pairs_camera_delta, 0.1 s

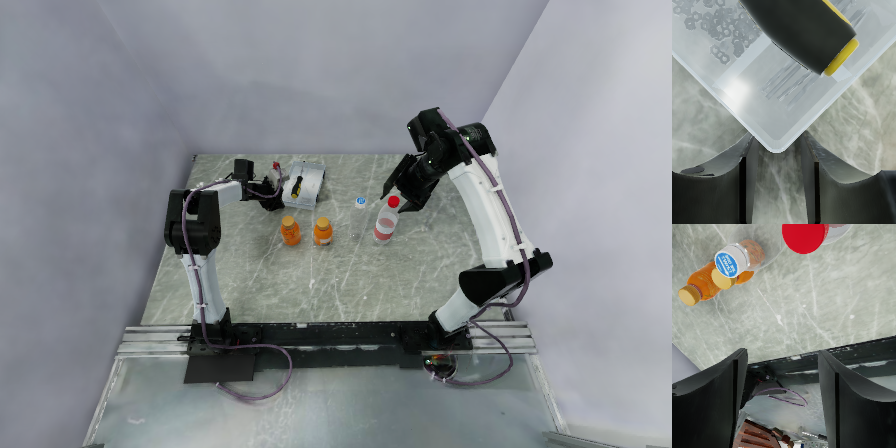R 147 -58 689, -20 23 95, 80 60 2, 49. L -210 -83 1026, 63 -1 78, 56 70 -45, 28. Camera 855, 2 -52 -85

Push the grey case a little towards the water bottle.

R: position x=+0 y=+0 z=+0 rotation rx=-0.1 ry=+0.0 rz=+0.0 grip=+1 | L: position x=+3 y=-10 z=+6 rotation rx=+0.5 ry=-2.2 rz=-2.7 grip=+1
